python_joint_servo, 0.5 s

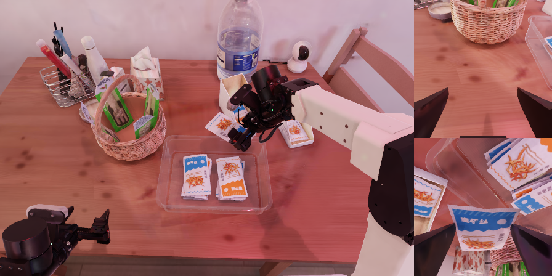R joints 21 108 87 -41 -15 -27, 414 -100 125, 29 38 -88, -78 62 1, 68. L joints -8 15 11 -27 1 -2, 216 271 91, 81 -14 -57, -13 -99 6, 88. Camera -20 0 696, 59 -2 -80, -3 -100 0
right.servo_j([0.361, 1.886, 1.514, -0.716, -0.268, -0.479])
right.gripper.move(0.068)
left.servo_j([-0.141, 0.268, 0.185, -0.472, 0.025, -0.037])
left.gripper.move(0.088)

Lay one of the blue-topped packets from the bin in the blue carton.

right.servo_j([0.291, 2.041, 1.769, -0.773, -0.161, -0.247])
right.gripper.move(0.050)
